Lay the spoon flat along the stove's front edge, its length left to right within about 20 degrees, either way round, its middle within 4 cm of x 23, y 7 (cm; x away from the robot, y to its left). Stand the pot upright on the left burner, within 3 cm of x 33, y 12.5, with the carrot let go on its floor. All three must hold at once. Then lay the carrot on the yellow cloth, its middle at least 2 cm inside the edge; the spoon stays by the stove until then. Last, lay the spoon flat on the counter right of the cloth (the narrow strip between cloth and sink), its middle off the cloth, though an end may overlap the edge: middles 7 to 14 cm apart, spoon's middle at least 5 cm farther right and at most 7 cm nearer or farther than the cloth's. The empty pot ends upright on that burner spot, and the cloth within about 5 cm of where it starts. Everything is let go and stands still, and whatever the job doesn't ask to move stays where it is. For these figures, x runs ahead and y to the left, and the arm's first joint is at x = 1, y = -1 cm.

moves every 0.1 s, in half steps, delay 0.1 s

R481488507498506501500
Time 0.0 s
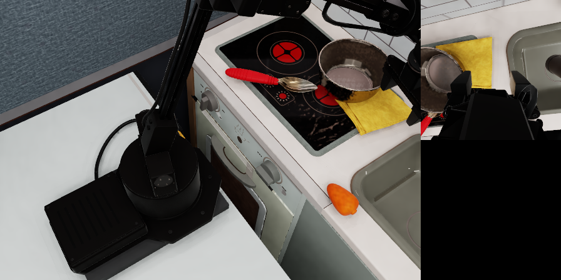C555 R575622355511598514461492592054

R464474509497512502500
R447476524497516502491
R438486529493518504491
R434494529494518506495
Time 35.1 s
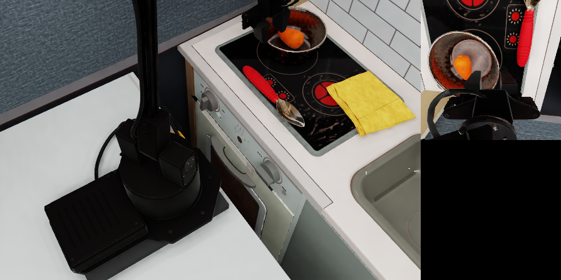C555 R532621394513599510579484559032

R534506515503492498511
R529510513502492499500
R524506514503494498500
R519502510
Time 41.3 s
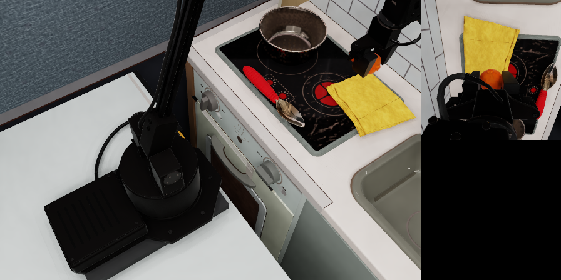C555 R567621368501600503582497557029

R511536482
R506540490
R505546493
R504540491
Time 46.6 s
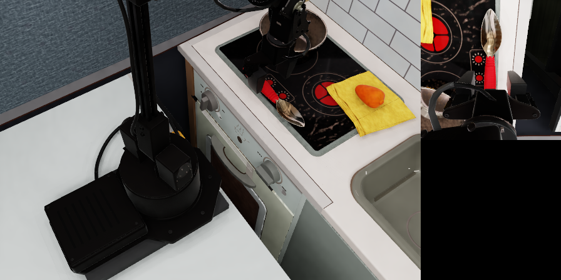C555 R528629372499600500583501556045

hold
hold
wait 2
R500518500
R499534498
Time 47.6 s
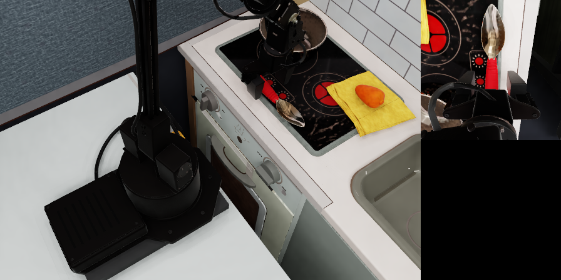C555 R528635373501600502583498555045

R498514497497500502462
R498508497497500502462
R498506497497498502474
R499506498498498501490
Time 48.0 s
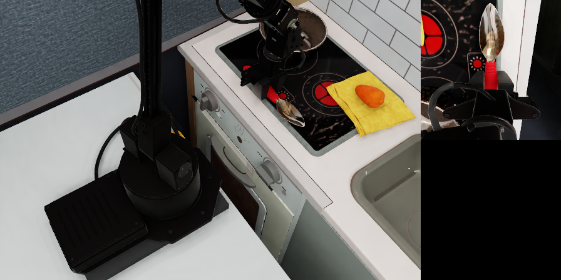C555 R528636373501600502583498555017

R498506497498498501490
R498504497498498501490
R500470500
R502432503
R504424507
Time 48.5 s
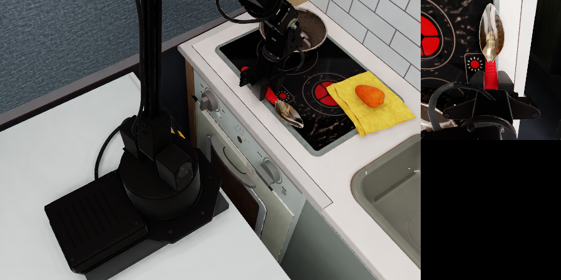C555 R526634371496600498583505555017

R512424514506500494490
R508456507
R506478503
R505488501
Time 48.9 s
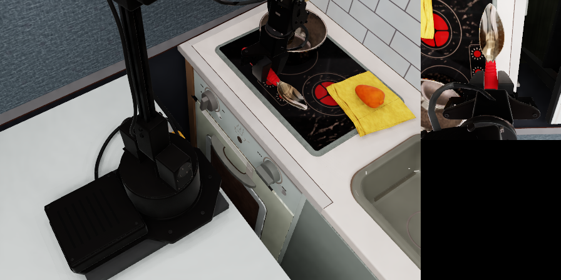C555 R527626373497600500583502556017

R505490501
R504490500
R503492501
R503494501
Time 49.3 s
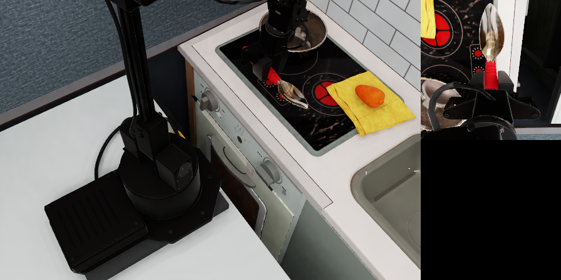C555 R527625373498600500583501556017

hold
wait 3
R509502495500490500490
R518504487500480500490
R528506477500470500490
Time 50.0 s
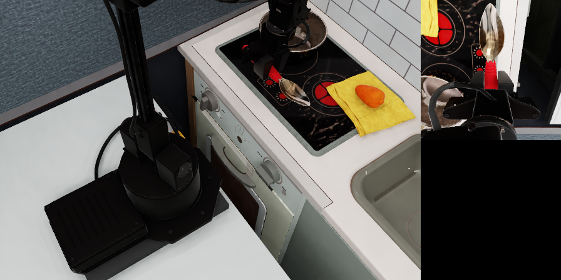C555 R528624372499600501579500562017

R536510470498466501490
R539512471498464501490
R539514471500462500490
R538514469500464500490
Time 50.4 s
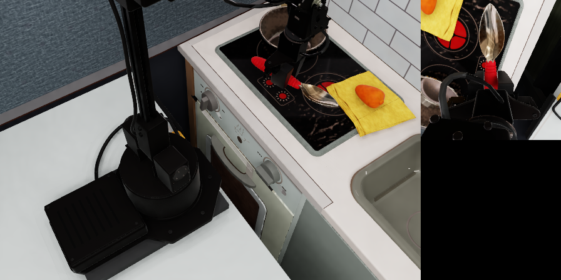C555 R535624367499600501558500582017

R539514468500464500490
R541514471500464500490
R540516470500464500490
R540516470500464500490
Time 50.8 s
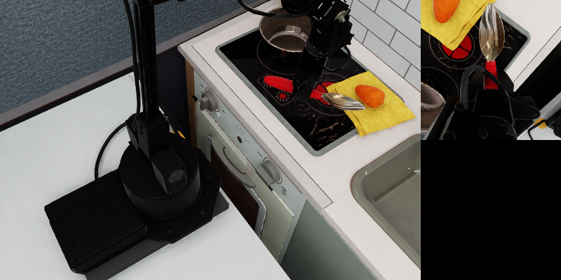C555 R542626362499600501532500595017

R540514470500464500490
R540514470500464500490
R540516470500462500490
R539516468500462500490
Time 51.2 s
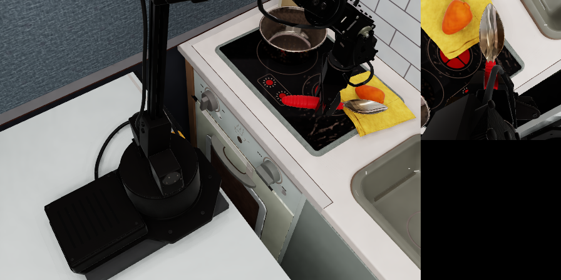C555 R550627357499600501504499600017

R539516468500464500490
R540516470500464500490
R538518469498464501490
R538518469498462501490
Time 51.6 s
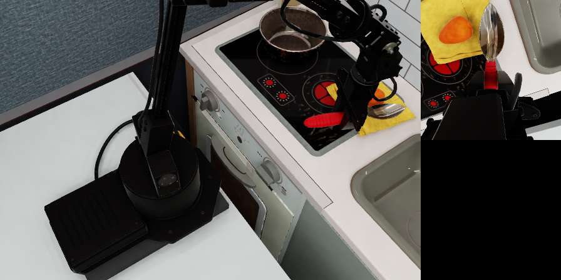C555 R557629352500600500475499597017

R534518471501464502490
R522516478501480502490
R517518481499486503490
R517518486500482500490
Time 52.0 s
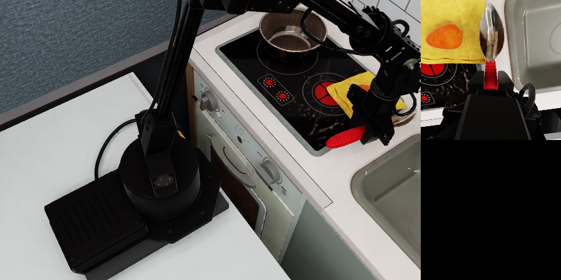C555 R563631348500600500457500590017

R517520486500482500490
R513516486501486502490
R508518491500494500490
R506520494
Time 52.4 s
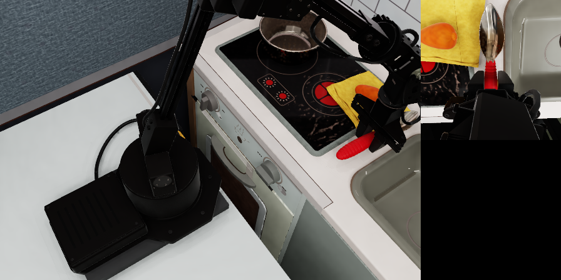C555 R565633346499600500449499586017

R503524498500498500490
R502524496
R502520496500496500490
R502514496
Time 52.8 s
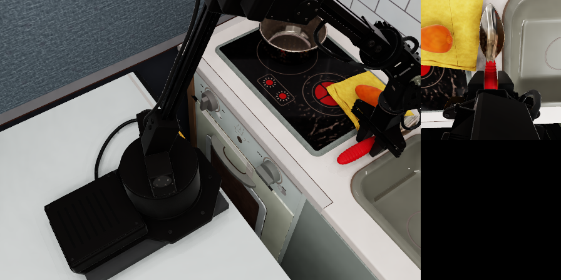C555 R566635346500600500448500585017

R501510497
R501508497
R501508497
R501508497
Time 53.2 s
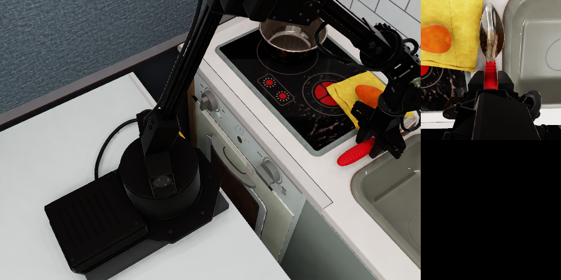C555 R566636345500600500447500585017

R501506497
R499504498
hold
hold
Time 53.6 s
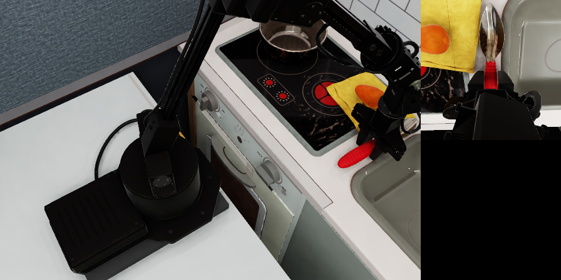C555 R566636345500600500447500585017

hold
R500502500501500502514
R500500500500500500510
R498500501500500500507
hold
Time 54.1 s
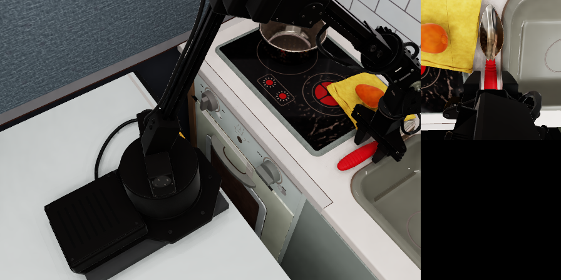C555 R566637345500600500447500585026

hold
hold
R500470500
R500442500
R500412500500500500528
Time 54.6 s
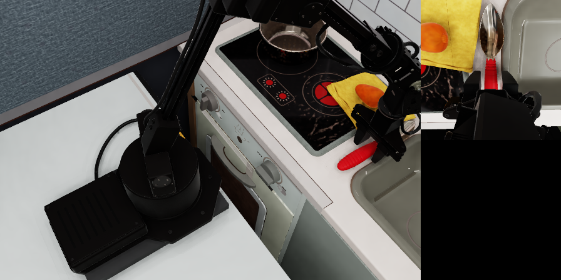C555 R565634345498600500447499584026

R505390501501502497528
R505410501501500497517
R504438500
R499470498
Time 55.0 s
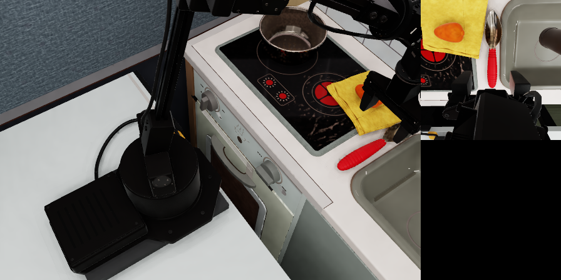C555 R566618346498600500446499584053

R499486498
R499492498
R498494497
R499494498
R498494497
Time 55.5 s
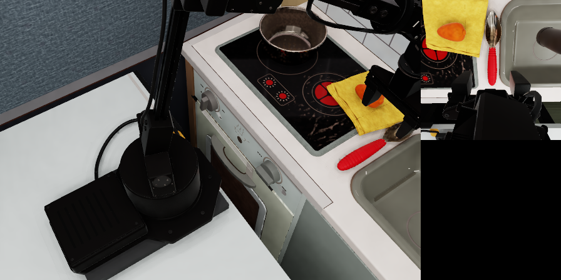C555 R566617346499600501446499584053

R501494497
R502496499
hold
hold
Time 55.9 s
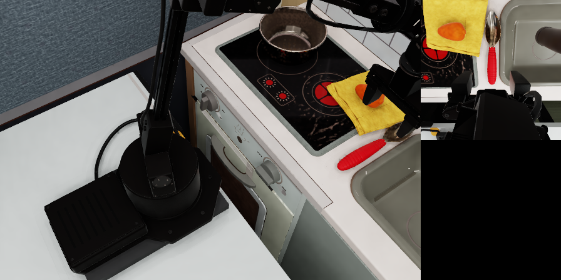C555 R566616345499600501446499584053

hold
hold
hold
hold
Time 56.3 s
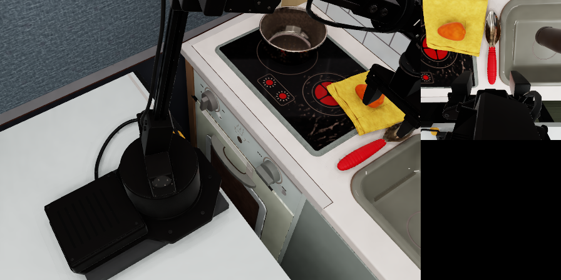C555 R566616345499600500446499584053

hold
hold
hold
hold
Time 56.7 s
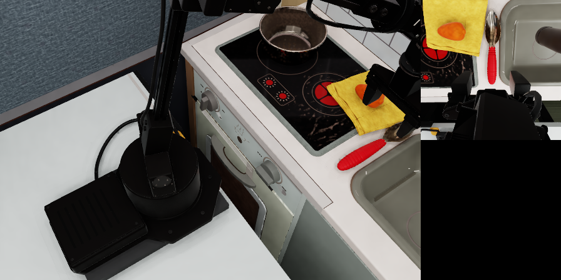C555 R566616345498600500446499584053

hold
hold
hold
hold
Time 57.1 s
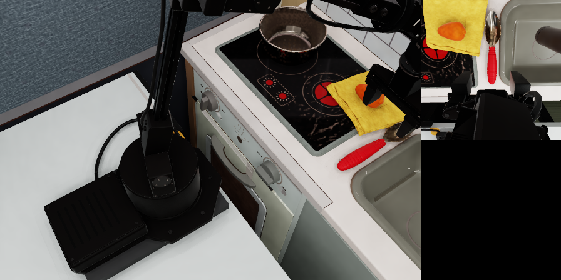C555 R566616345498600500446499584053

done
